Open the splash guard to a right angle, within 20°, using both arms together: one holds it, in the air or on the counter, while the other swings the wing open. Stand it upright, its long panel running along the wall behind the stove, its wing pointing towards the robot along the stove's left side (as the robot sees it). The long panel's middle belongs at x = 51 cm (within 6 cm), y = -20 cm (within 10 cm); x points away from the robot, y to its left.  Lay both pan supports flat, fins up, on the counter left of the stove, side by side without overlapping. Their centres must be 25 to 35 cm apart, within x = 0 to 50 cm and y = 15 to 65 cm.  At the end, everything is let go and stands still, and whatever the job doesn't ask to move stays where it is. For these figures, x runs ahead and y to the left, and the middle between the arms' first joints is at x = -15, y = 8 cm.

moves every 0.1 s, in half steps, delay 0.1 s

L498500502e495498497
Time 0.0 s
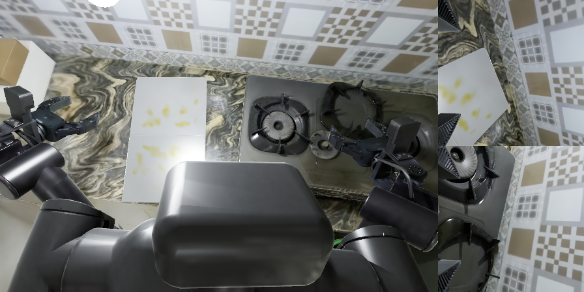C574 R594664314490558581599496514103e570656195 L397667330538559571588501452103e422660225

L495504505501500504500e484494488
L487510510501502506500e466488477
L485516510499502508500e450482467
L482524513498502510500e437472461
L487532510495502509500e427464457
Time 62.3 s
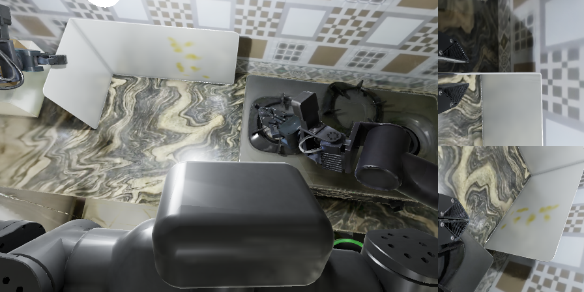C574 R529662321452560564580500560000e627602230 L368663370509578562599500485030e369588252

hold
hold
L500500500498500500470
L500500500498500500470
L502498502500500500479
L500498500
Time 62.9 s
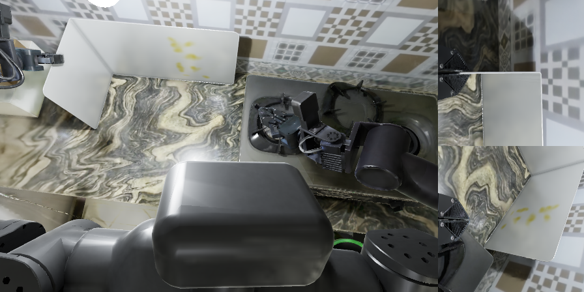C574 R529662321452560564580500560000e627602230 L368663370509579561599500485003e369588252

hold
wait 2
R506500501500502500540 L509496505
R514500502500504500540 L520492509500502500498
R518502501500504500540 L530488514
R518502501500504500540 L533486515
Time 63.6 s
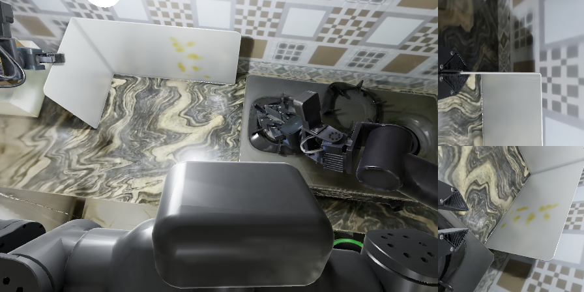C574 R532662321453560565581500559037e627601229 L371662371509579561599500485003e369587253

R516502500498502500540 L531486516500504500498
R516502500498502500539 L531488516
R519502503500504498525 L531488516500504500498
R515502504500502498513 L524490512
R521502503500502500500 L525492506
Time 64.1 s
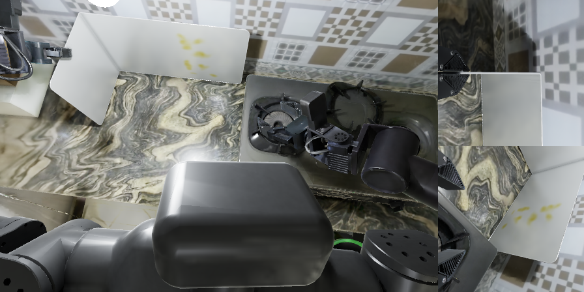C574 R535662321455561565582500557085e628597227 L377660374510579560599500483003e370586256

R529500504498504500500 L531496501
R535504503498506498500 L534496499
R533502505500506498500 L534496499
R533502503 L532496499
R533504501498504498500 L532498497
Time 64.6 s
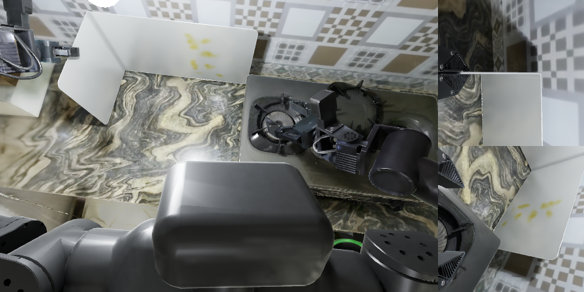C574 R542662322457561566584500554086e629593224 L384660374510579560599500483003e370586256

R533504503498506498500 L532498497
R527502504 L528496500
R527504502498504500500 L526496500
R531504501498506500500 L528496500
R533504503498506498500 L534498499
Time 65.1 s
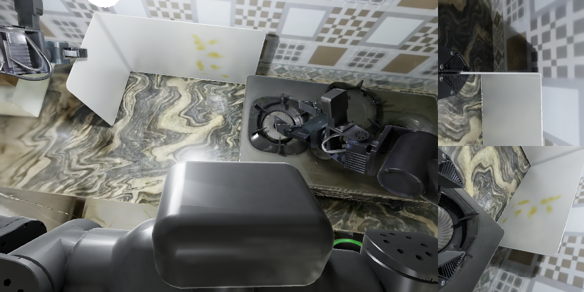C574 R549662323460562567586501551086e629588221 L391660373510579560599500483003e370586256

R533504503498506498500 L534498499
R533504503 L536498497
R533504503498504500500 L534500497
R535504503498506498500 L534500497
R529502502 L528500498
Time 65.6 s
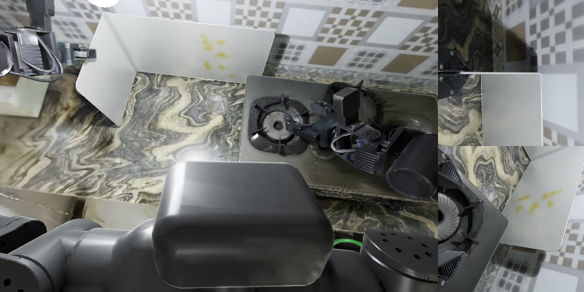C574 R557662323463563568588501547086e629584219 L398659372510579561599500483003e370586257

R527502502500504498500 L530500497
R531504503498506498500 L532502497
R533504503 L536502497e501510504
R533502505498504500500 L534502495e501510504
R533504505500506498500 L533508493
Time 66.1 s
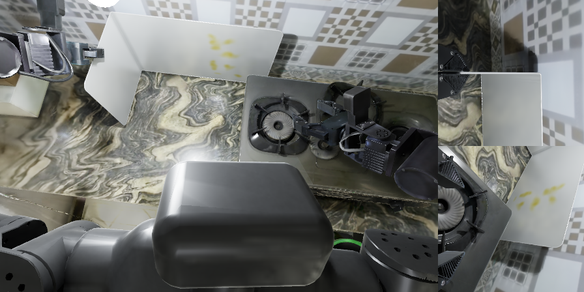C574 R564663324466564568590501544086e629581217 L405658372510578561599500483003e371586258

R533502505 L533510493
R533504505498504500500 L536500499
R531504503498506500500 L532498497
R529502504 L530500497
R531502505498504498500 L530500497
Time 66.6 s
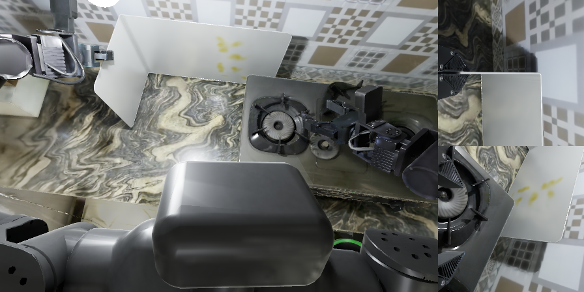C574 R570663325468565569591501541086e629578216 L411659370510579561599500483003e371587259

R533504507 L534500497
R531500507500504498500 L536500497
R533500507500506498500 L536500497
R533502505 L536502497
R533502507498504500500 L534502497
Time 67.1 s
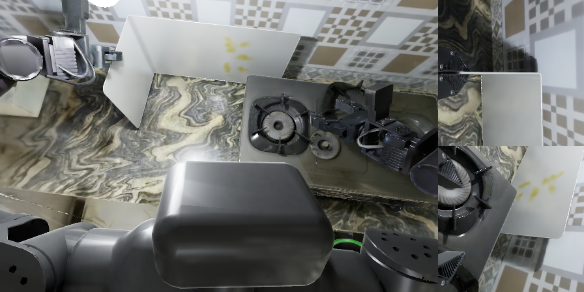C574 R578664326471566569593501538086e629576215 L419659370510579561599500483003e372586261

R529504506 L530502495
R527502506498504498500e499488504 L530502495
R529502508e499488504 L532502495
R531504507498504498500 L534502495
R533506505 L534502495
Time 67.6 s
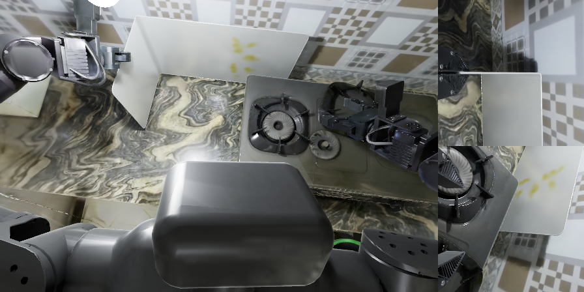C574 R585664328474567569594501535086e628575215 L426659369510579561599500483003e373586264

R531504507500504498500 L534502497
R533504507498506498500 L536502495
R531506505 L536502495
R527502506 L530502495
R528502508500504498500 L530502495
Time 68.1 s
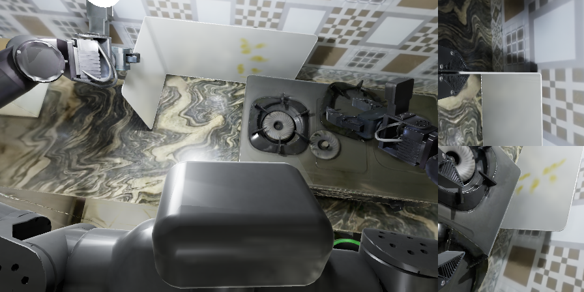C574 R592665329476568569595501532086e628574215 L433659368510579561599500483003e375587266

R529504508 L532502495e505512509
R532504509498504500500 L536502495e506512511
R530504510 L535506493
R528504510498504500500 L535506493
R528504510 L536500497
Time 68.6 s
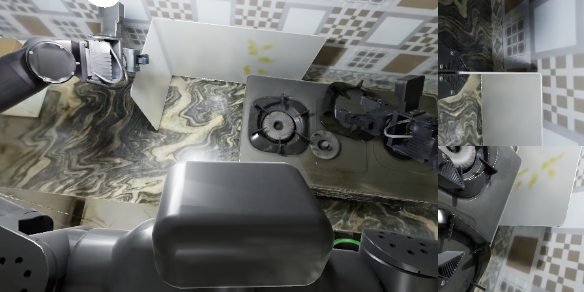C574 R599666331479570568596501529086e628575215 L439659367510579561599500483003e376588269

R528504510498504498500 L536500497
R526504508 L530500497
R524502511 L530500495
R526504510498502500500 L532500495
R528506510 L538500494
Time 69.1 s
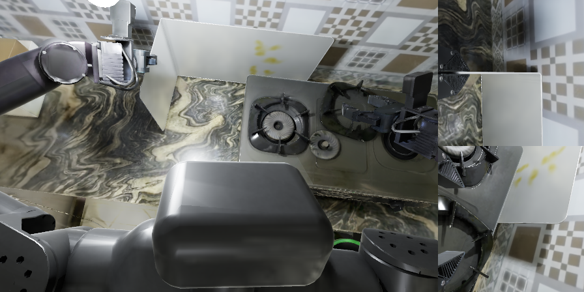C574 R606667332481571567596500527086e629576216 L446659366510579561599500483003e379588273

R526504512498504500500 L536500497
R528506510 L536500497
R526504512498502500500 L536500495
R530504512498502500500 L536500495
R524502511498504500500 L532500495
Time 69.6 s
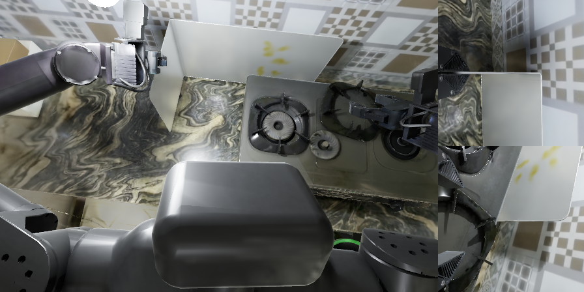C574 R613668334482573566597501525086e629579217 L454659365510579561599500483003e381589276

R524504511 L530500495
R524504512500502498500 L532500495e510514513
R528504512498502498500 L536500495e512516514
R526502512 L538504494
R528502514500504500500 L535504493
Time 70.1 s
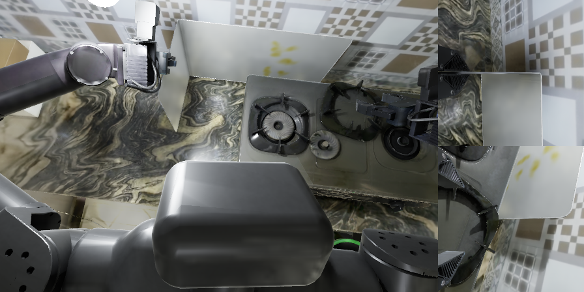C574 R619670336484574565597501523086e629581219 L460659364510579561599501483003e384590280

R528504512 L536500495
R526504512498502500500 L536500495
R524502511 L532500495
R522500513498504500500 L532500495
R526504512 L532500495
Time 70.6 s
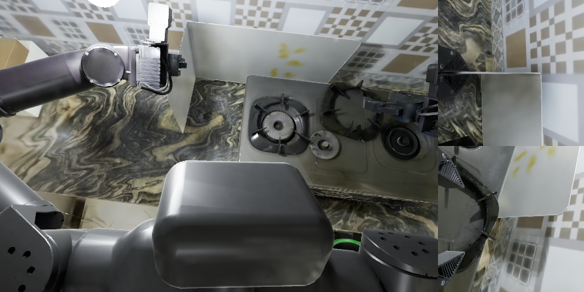C574 R626671338486576564598501520086e629585221 L467659363510579561599501483003e388591284

R526502514 L536500495
R528504512498502500500 L536500495
R528504512498504498500 L536500495
R527502516 L536500495
R526502514498502500500 L534500497
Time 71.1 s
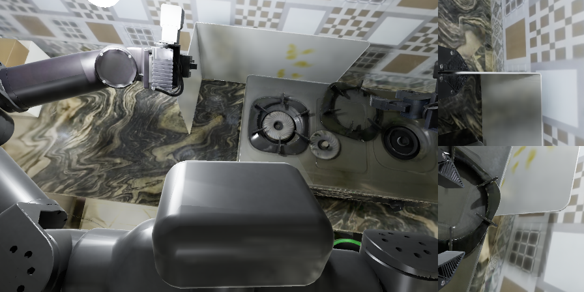C574 R633672341488577563598500519086e629589223 L474659362510579561599501483003e392592288

R522502511 L530500497e516514512
R516498512500504502500 L530500495e516516510
R513502508 L532504495
R513502508 L536504495
R513502508 L534500495
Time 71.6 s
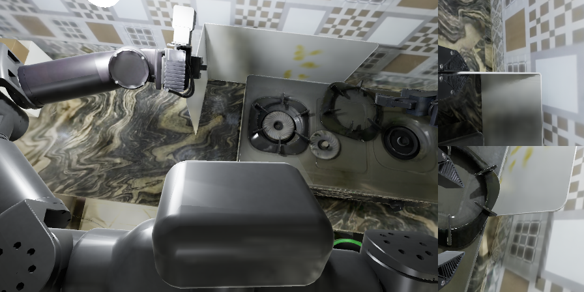C574 R638673342489578562599501517086e629592225 L481660362510579561599501483003e396594291

R513500508500502500500 L536500495
R513502506 L534500495
R511500508498502500500 L534500495
R509502507 L530500495
R503498508 L526502496
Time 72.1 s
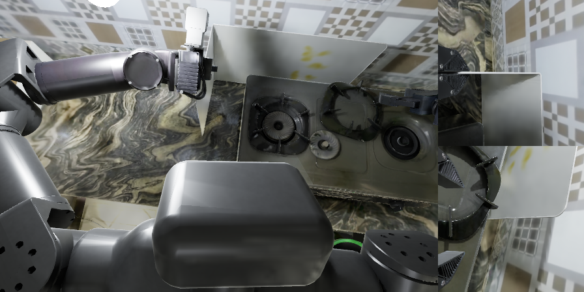C574 R641674343490579561599501515086e629594227 L488659361510579561598500483003e401596294

L522506497
L522508497
L520508497
L518508497
L514508498
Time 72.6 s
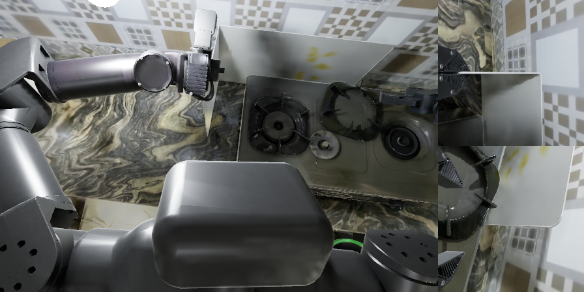C574 R641674344490578561599501515086e629594227 L493661360511579561598500483003e405597296

L514508498
L512506498
L512506496
L512506496
L512508496
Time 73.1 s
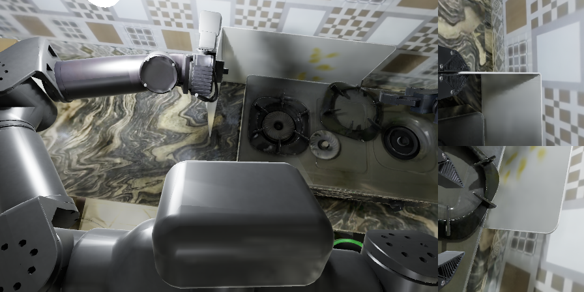C574 R641674344490578561599501515086e629595227 L495662360511579561598500483003e407597297

L512506498
L510506498
L510506498
L510506497
L512506496e509490505
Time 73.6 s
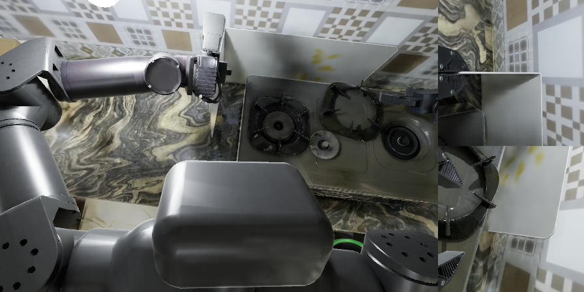C574 R641674344490578561599501515086e629595227 L497662360511579561598500483003e409598298

L512506496e509490507
L510504498
L506504499
L504504497
L502504498
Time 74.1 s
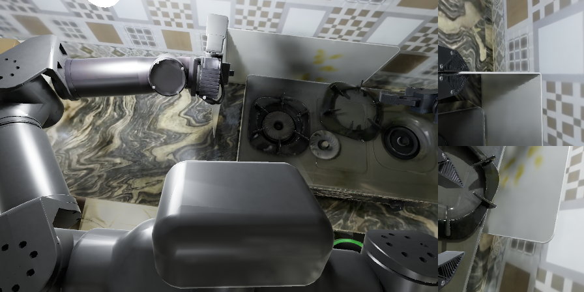C574 R641674344490578561599501515086e629595227 L499663359511579561598500483003e410597299

L502504498
L502504498
L502504498
L502504498
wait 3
R500502500 L500502498500502500540
R498506500 L500502498500502500540
R498508500 L500488498500500500536
R500510498 L500474498502500500518
R502510498 L500462498502500500507
R502510498 L500462498
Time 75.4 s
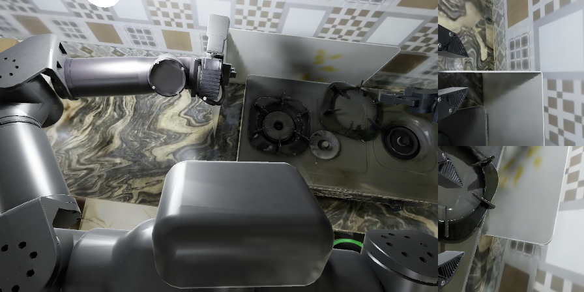C574 R641674344490578562599501515086e629595228 L499661358511579560598501482044e410596299

R502508498 L500460500
R501508496 L500462500
R499508496 L500462500
R499508496 L500470500e496472501
R500508498 L510478497502506498500e500472502
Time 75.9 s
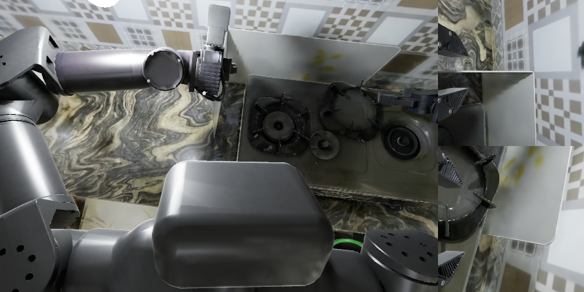C574 R641675344490578562599501515086e628596228 L499654357511579560598500482044e410592299

R500510498 L519482493500510500500
R500510498 L523482490498510500500
R502510498 L527482490500510500500
R502510498 L529480490500510500500
R499510496 L530482487500512500500
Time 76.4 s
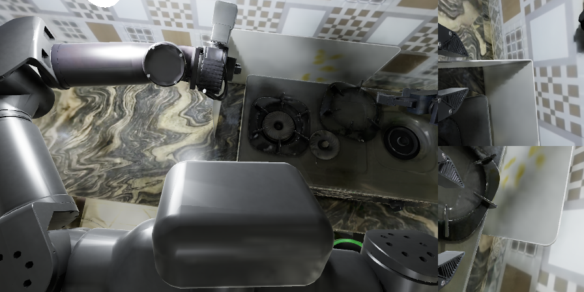C574 R641676344490578562599501515086e628596228 L504651354515580558597501474044e411588300

R499508496500502498500 L519484495500508498500
R499508496 L519492495500508498540
R499508496 L523496494500510500540
R501508496 L531496489500512500533e517484507
R502508498 L531498489498510500515e519484507
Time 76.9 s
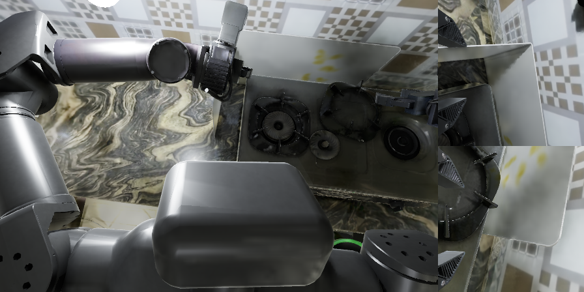C574 R641677344490578562599500515086e628596228 L510651351520581555594500465081e414587301

R501510496 L529498490498510502506
R500510498 L529498490500512500500
R499510496 L525498490500510500500
R500508498 L521504493498508500500
R502508498 L523510492498508500500
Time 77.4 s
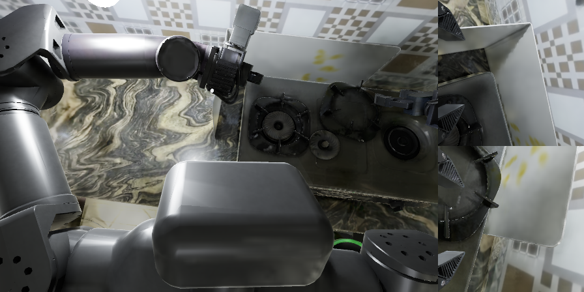C574 R641678344491578562599500515086e628597228 L516651348524582552591500458086e418585302

R502508498 L523514490500508500500
R499508496 L524516488500508500500
R499508496 L524516488498508500500
R499510496 L524516488498510500500
R500510498 L524514488498510500500
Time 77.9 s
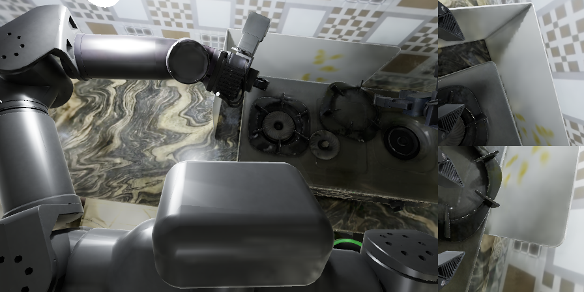C574 R641679344491578562599500515086e628597228 L522655346527583549587500452086e421586303

R500508498 L517510491498506500500
R502508498 L515514494e512516502
R502508498 L515520494500504500500
R499508496 L519524491
R499508496 L517522493498504500500
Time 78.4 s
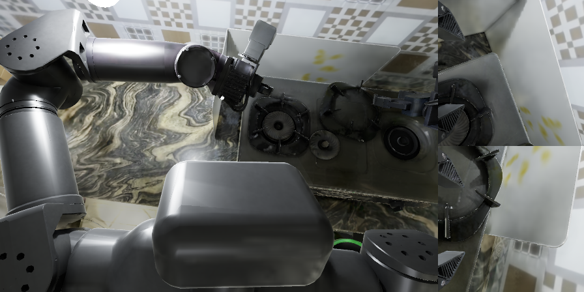C574 R641680345491578562599500515086e628598229 L526660344529583548586500448086e424589304

R499510496 L517526491498504500500
R500508498 L517524491500504500500
R500510498498502498500 L517526491500504500500
R502508498 L513518494
R498506498 L511518494498504500500
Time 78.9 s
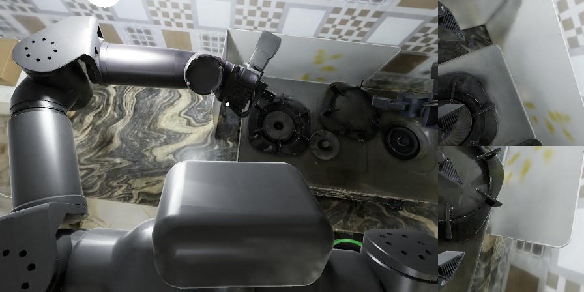C574 R641682344492578561599500514086e628598229 L529666342529584546584500446086e428592305

R498506498 L513520494
R498506498 L513526494e512524500
R498508498 L515526492500502500500e512528500
R500508498 L515526492498504500500
R502510498 L515524494
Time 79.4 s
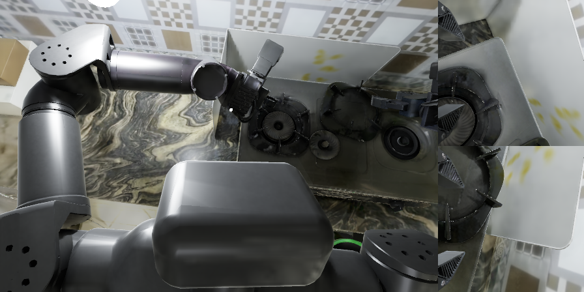C574 R640682345491578562599500514086e628599229 L532672341530584545583500444086e430596305

R501508496 L514522496
R499508496 L511520494
R499508496 L511518494500504500500
R500506498 L511516494
R500506498 L509516495
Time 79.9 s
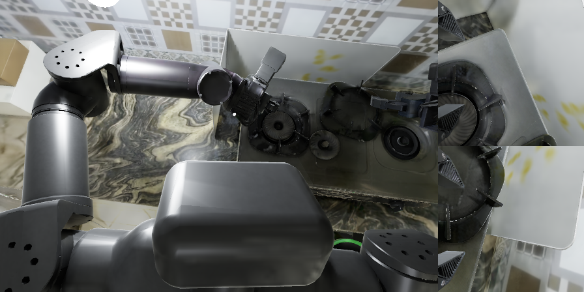C574 R640683345491578562599500514086e628599229 L534677340531584544582501442086e433599305

R502506498 L510514497
R502504498 L508514497
R500504498 L508512497498502500500
L508510497
L508508499e504518497
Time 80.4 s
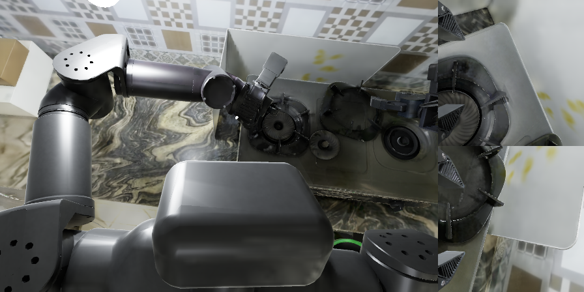C574 R641684344492578561599500514086e628599229 L536680339531585543581500442086e435601305

L506508497e501520496
R500502500 L507508495
R500502500 L506506499
L506504499500502498500
L506504499
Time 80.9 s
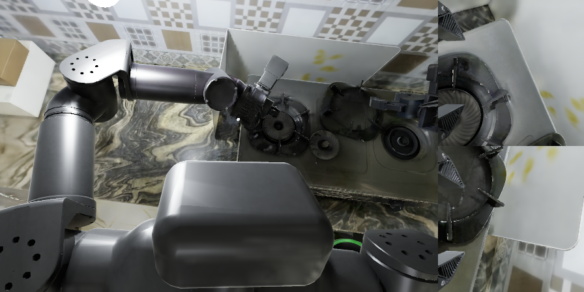C574 R640684344492579561599500514086e628599229 L537683339531585543581500441086e436603304

R500502500 L504506499
L506508499
L508508497
L506508497500502500500
L506506499
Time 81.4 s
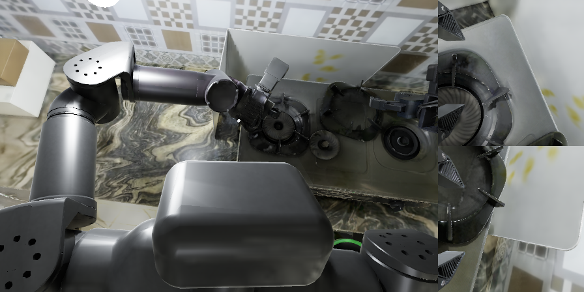C574 R640684344492579561599500514086e628600229 L538685338532585542580500441086e437604304

L504504499
Le500512498
Le500510498
hold
L499496504
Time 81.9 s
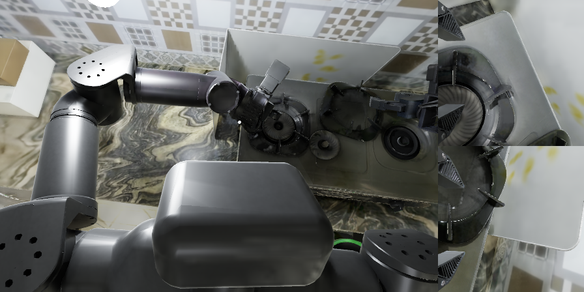C574 R640684344492579561599500514086e628600229 L539686337532585542580500440086e437606304

L499496504
L501496504
L502496502
hold
hold
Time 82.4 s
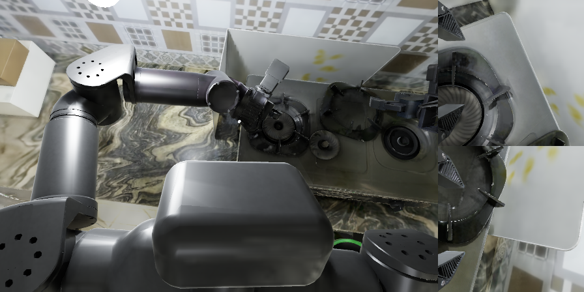C574 R640684344492579561599500514086e628600229 L539685338532585542580500440086e437606304

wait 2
R502508500 L500508500
R502514500 L498514502
R500518498 L498520500
R498516498 L499520496500502500500
R500516498 L499518496
